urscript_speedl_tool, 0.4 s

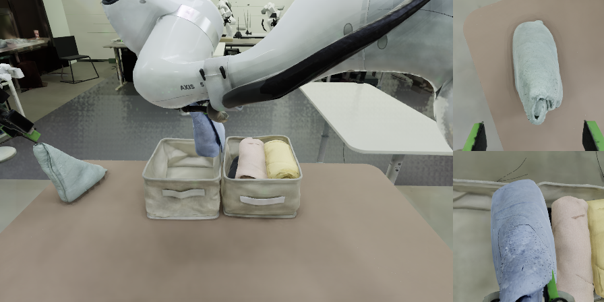R -74 242 660, 24 75 61, 96 -26 -6, 27. L -535 316 650, 21 85 48, 93 -2 -36, 81. Camera 556, 0 49 87, 100 -1 0

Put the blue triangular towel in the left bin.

speedl(in_tool([0.000, -0.101, -0.024, 0.02, 0.02, -0.02]), a=5) # right
rq_move(255) # right
speedl(in_tool([0.001, 0.002, -0.001, 0.00, 0.00, -0.01]), a=5) # left
rq_move(18) # left
